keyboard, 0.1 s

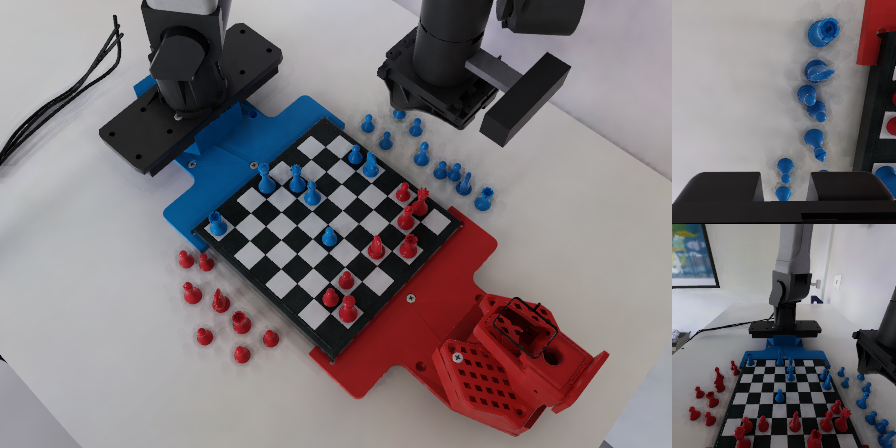R 70 530 420, 1 100 0, -68 1 -73, 5. Camera 560, 0 89 45, 100 0 0

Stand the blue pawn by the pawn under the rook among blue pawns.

> x5
